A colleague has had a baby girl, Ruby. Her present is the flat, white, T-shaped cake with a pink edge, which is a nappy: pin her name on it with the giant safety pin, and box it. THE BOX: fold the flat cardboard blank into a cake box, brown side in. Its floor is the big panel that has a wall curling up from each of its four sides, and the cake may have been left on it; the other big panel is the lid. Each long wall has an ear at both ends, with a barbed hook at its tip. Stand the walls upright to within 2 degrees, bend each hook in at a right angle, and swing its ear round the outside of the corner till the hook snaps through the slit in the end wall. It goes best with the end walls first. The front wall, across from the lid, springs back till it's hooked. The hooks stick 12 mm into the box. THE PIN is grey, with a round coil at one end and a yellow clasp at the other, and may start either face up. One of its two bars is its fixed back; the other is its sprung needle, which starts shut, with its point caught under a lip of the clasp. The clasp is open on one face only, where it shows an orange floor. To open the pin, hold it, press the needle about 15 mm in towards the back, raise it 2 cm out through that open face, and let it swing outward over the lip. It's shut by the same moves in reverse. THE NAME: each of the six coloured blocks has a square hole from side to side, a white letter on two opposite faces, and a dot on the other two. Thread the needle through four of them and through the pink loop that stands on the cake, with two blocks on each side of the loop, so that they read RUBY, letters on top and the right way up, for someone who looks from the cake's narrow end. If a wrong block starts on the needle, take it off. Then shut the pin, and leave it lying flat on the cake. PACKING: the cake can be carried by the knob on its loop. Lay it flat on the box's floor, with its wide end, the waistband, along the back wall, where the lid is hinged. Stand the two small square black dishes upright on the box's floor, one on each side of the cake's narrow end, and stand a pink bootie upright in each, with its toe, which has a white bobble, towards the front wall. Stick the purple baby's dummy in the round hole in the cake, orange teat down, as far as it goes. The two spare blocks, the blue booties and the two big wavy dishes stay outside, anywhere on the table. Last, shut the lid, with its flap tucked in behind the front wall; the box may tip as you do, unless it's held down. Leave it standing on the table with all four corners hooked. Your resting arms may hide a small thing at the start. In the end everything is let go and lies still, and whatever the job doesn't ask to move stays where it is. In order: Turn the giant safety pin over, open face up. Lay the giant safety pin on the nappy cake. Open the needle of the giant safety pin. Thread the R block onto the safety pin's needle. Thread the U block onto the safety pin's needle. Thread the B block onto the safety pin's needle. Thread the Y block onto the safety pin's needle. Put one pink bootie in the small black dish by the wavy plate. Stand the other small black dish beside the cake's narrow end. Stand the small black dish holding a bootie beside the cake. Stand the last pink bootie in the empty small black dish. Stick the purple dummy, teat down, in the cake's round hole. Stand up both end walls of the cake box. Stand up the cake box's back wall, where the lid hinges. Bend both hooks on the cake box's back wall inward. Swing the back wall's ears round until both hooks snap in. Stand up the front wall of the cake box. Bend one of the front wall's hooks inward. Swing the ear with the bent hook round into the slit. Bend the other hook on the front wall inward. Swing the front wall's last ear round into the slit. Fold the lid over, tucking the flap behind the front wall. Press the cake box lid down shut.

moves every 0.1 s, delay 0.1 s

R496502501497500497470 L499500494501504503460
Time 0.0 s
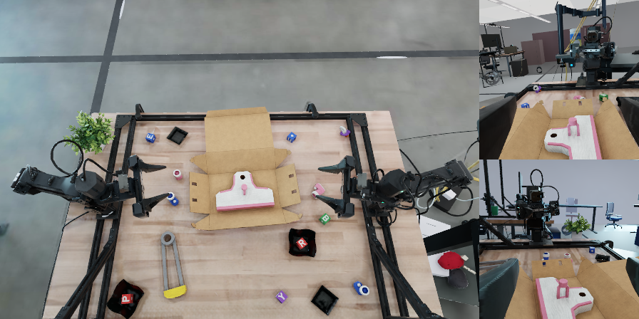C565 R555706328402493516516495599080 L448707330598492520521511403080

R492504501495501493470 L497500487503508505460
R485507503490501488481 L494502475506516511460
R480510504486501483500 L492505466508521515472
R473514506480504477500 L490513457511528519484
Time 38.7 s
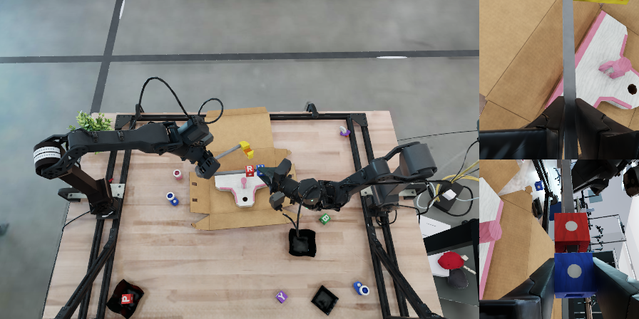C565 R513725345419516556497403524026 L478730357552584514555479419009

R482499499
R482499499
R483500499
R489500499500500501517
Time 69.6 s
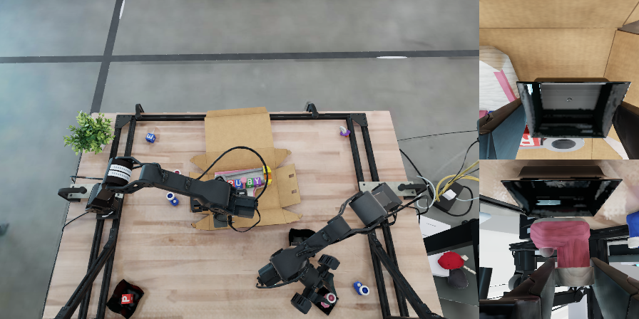C565 R567747251567548444564499576026 L483750331497593537400500493061

hold
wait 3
R499505500 L500507500
R499511500 L501513499
R500512500 L500516499
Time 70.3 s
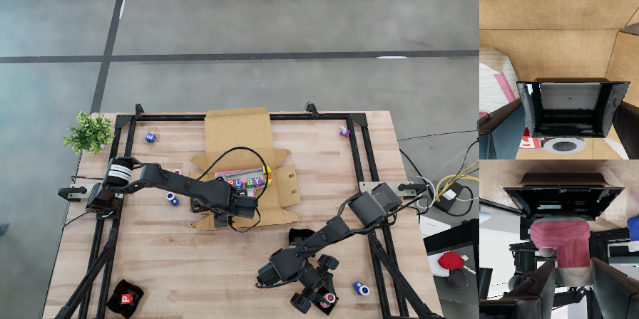C565 R567749251567548443564500577026 L483752331497593537400500493061

R500511500 L500515500
R500508499 L500513500
R500508499 L500512500
R500505500500500500514 L500510500
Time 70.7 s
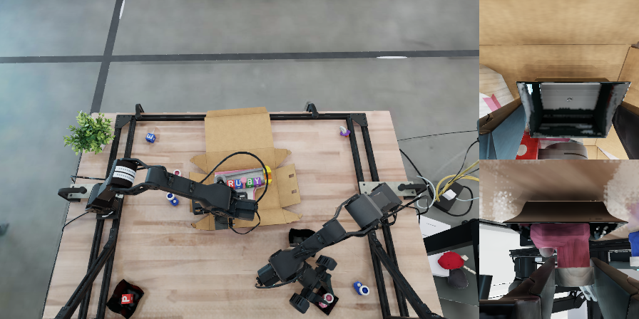C565 R566753251567548443564500577026 L483757331497593537400500493061

R500502500500500499513 L499509500
R500501501500500499510 L500505500500500500514
L500502500500500500509
L500501500500500500506
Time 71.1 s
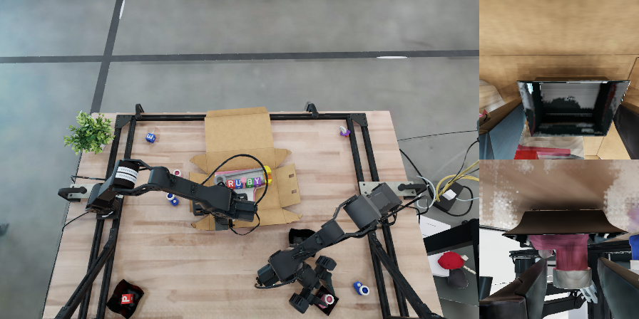C565 R567753251567547443565500576037 L483760331497593537400499493067

hold
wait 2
R497492503 L500493498
R493485506 L500486497
R492485506500493507500 L500475496500494499500
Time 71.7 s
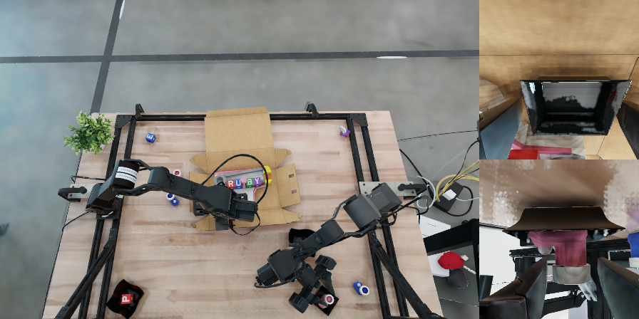C565 R566752252568547443565499576037 L483759330497593537400500494070

R495488505500487513500 L498469496500489499500
R497492503499477520535 L483468508500478500477
R497495503498471525535 L469472519499469500477
R498497501498468528523 L457483530499463500487
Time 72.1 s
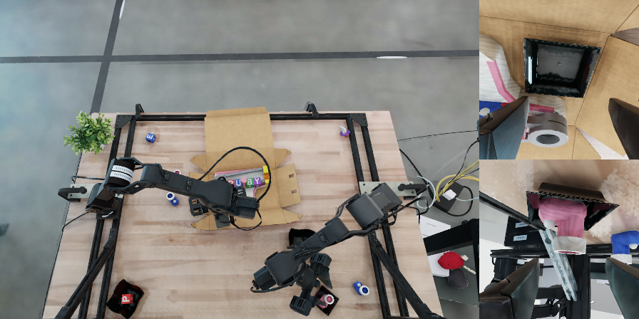C565 R564747253568560458545511589058 L479747331490593535404500473055

R499498500498467529505 L451493534500462500500
R500499497498467529500 L450500535500462501500
R500501496498467529500 L451500534500463500500
R500502496498467529500 L459500529499468499500
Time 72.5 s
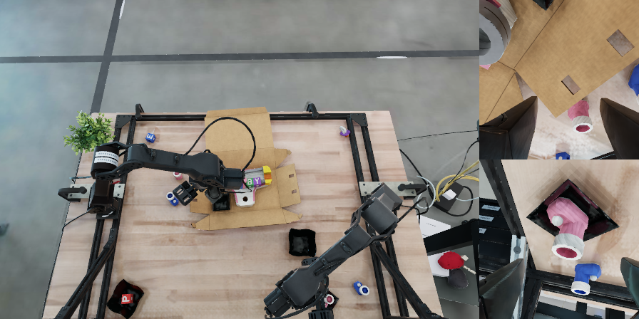C565 R564747253553583485493522597072 L460744345473593526431500428048

R500503496498467529500 L466500524499474500500
R500502496498468528500 L478500515500483500500
R500502496498470526500 L485500510500489500500
R499502497498476521500 L493500504500495500500
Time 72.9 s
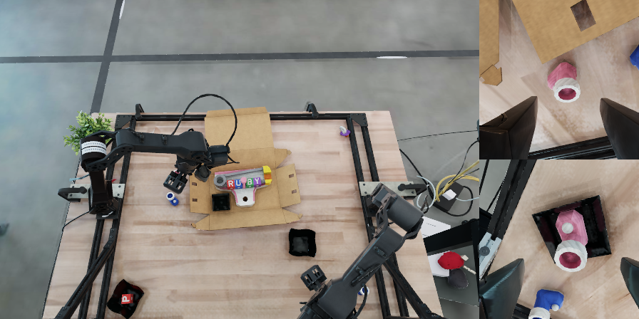C565 R564748251521598500444512582072 L447744353466593515457500409048

R499502498499482517500 L498500501
R499500499499489511500
R500499499499493506500
R499499499500497502500
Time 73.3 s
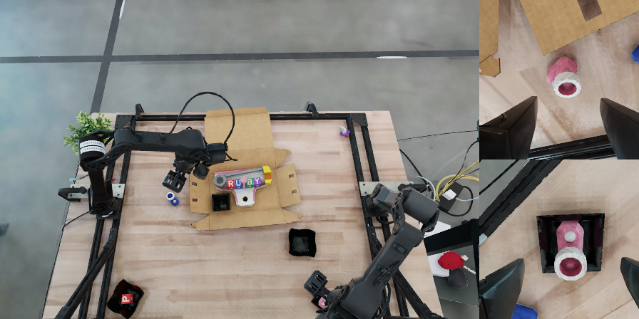C565 R564748250501600500425501566072 L446744354466593514460499408048

hold
hold
hold
hold
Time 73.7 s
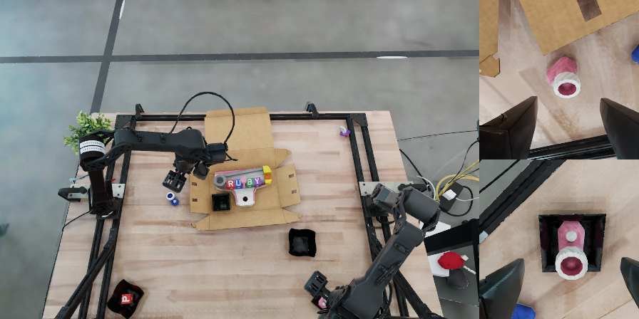C565 R565748250501600500424500565072 L446744354466593514460499408048

hold
R498509501 L497508501
R497519501 L494517502500499500500
R498523501 L492522503
R499523500 L493521503
R499520500 L493519503
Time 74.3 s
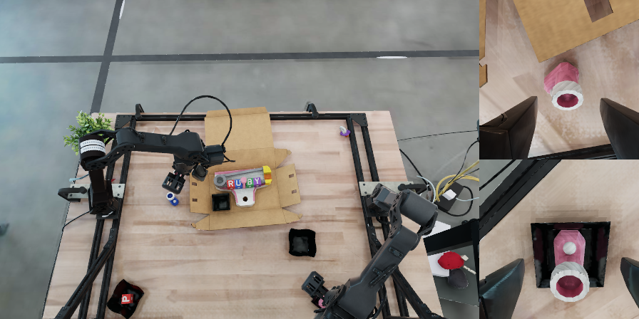C565 R564755250500600500424500565072 L444750354466593514461500408048

R500519501 L494517503
R500511500500500500478 L496509502500500500466
R500504501500500500478 L499503501500500500466
R500500500500500500486 L499500500500500500478
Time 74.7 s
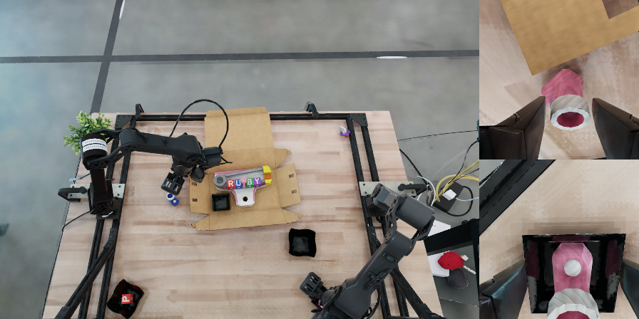C565 R564761250500600500424500565063 L442755355466593514461500408031

R500500501500500500489 L500500500500500500488
R500500500500500500489 L500500500500500500488
R500500501500500500489 L500500500500500500488
hold
R501494500 L500492500
R500488500 L500484500500499500490
R498476504500497500490 L502479499502487495490
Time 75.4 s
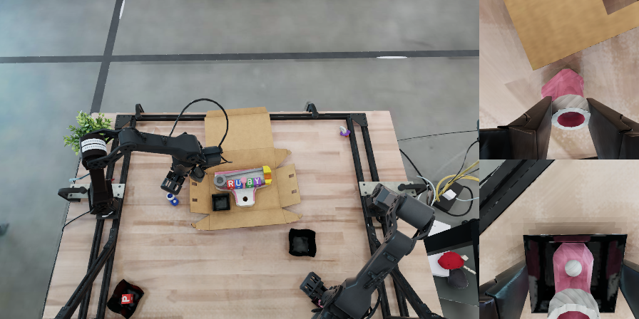C565 R564759250500600500424500565061 L442754355466593514462500408026

R496467509500494501490 L504479497504476492490
R489463523500490501490 L509476494505466488490
R484464536500488501490 L514474492506462487490
R477475548500486501490 L518475490505459486490
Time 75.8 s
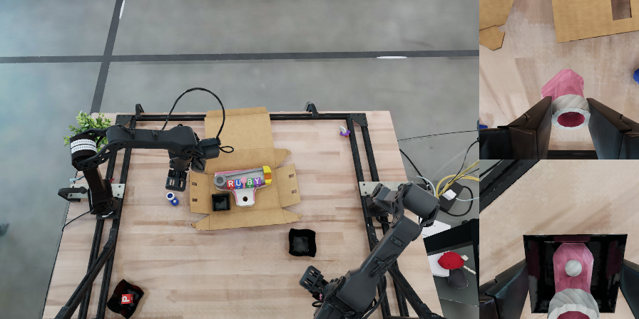C565 R561747257500600500418500557061 L444745354473596509495508400026

R475486555501486501490 L519476488504458487490
R473496559501486500490 L522481486502458488490
R473499558501486501490 L525485485500458489490
R473500557501486501490 L527490483498458490490
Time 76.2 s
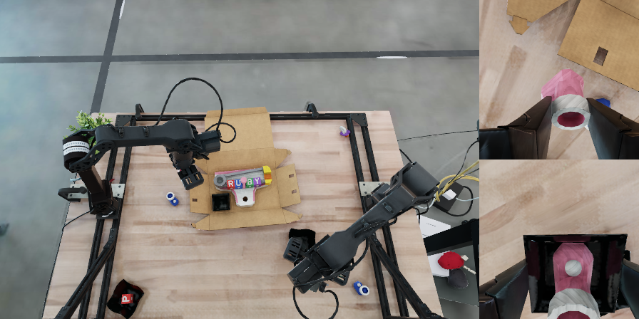C565 R551741279500600500409500540061 L452736349486599502553510416026

R473499557501486501490 L528493483498458489490
R473499558501486500490 L528496483496457491490
R473499558501486500490 L529498483493458493490
R473500558501486501490 L529500484491458494490
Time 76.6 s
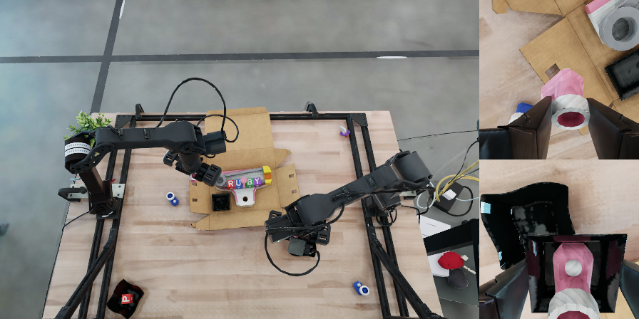C565 R540741302500600500402500522061 L464734342499600495592499460026

R473500558501486501490 L529503483491458493490
R474502555501486500490 L528507483490458495490
R475504553501487500490 L527510483488458496490
R482514537501489500490 L522516486485459498490
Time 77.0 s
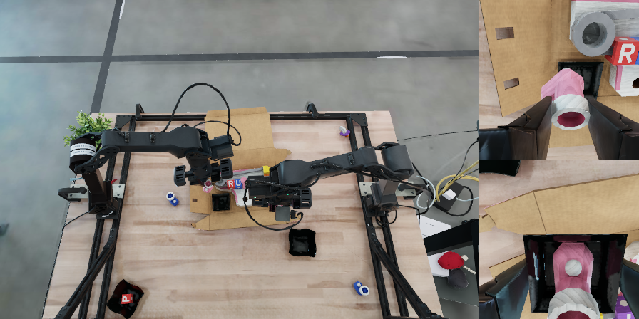C565 R530742324500600500400500503061 L475736335513598486598490518026

R489522524501491500490 L519521488484460498490
R495520510500495500490 L514522492486466499490
R498514503 L510520495488472499490
R499507500 L505515497492482500490
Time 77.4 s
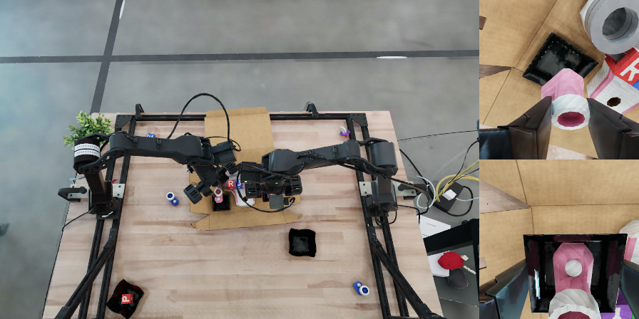C565 R526749333500600500400500492061 L483744331524594478575496566026

R500503499 L501513499495489500490
L501506500498496500490
L500503500
hold
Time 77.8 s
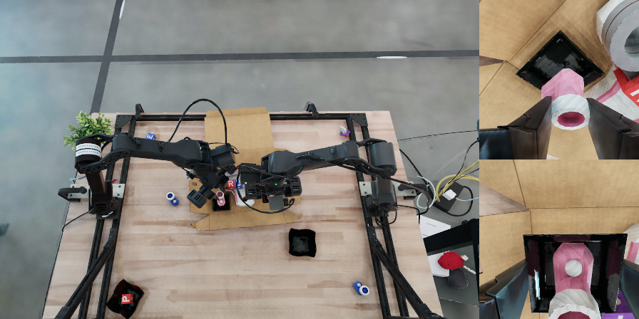C565 R526750333500600500400500492061 L484748330528593476566500575026

hold
hold
R500507500 L500505500
R499513500501499500490 L500510499
R499516500 L499513499
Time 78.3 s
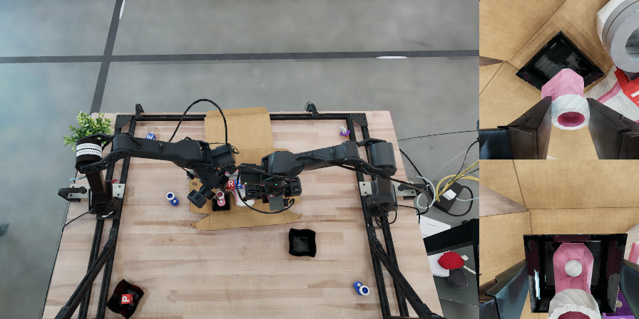C565 R526752333500600500400500492061 L484749330528593475566500575026

R499514500 L499511500
R500513500 L500510500
R500512501 L500509500
R500510501 L500505500501500500514
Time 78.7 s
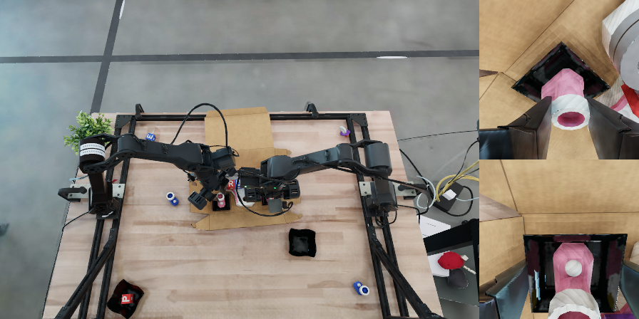C565 R526757333500600501400500492061 L484753330528593475566500575026

R500508500 L499502500501500500512
R500505500500500499514 L499501499500500500509
R500502500500500499509
R499500500500500500506
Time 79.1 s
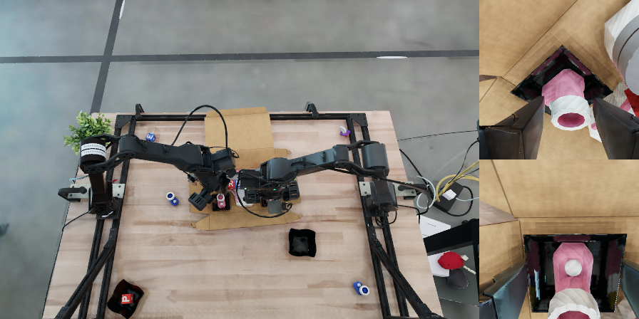C565 R526760333501600501400501492067 L483754330528593476566500575037

hold
hold
hold
hold
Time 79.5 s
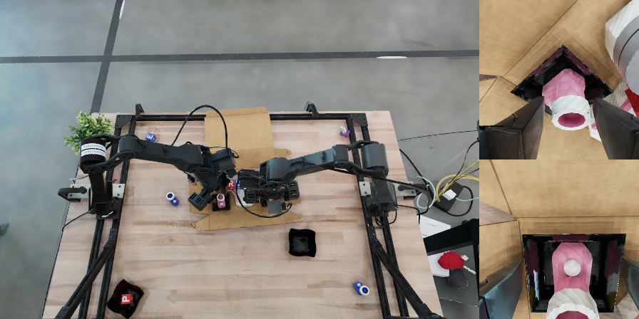C565 R526760333501600501400501492070 L483754330528593476566500575037

R500494500 L499492501
R501487501 L497484503
R501477500 L493479504505505498500
R500470500 L488478505509510496500
R505464504501511498500 L475487506517518492500
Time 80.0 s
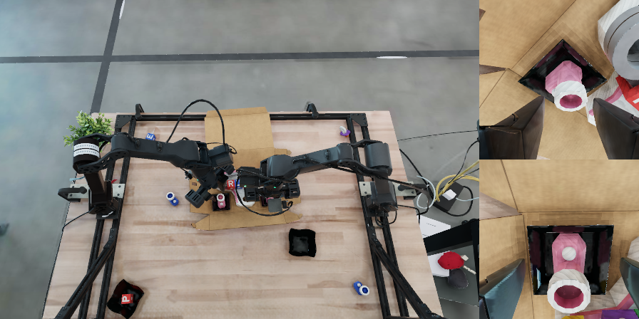C565 R526754333501600501400501492070 L481747331528593478569496573037

R510461509502523496500 L463496508522524489500
R526471525503534494500 L458503509525527487480
R538483539504539493500 L458504509525528487480
R545495546505542492500 L463506507522524489488
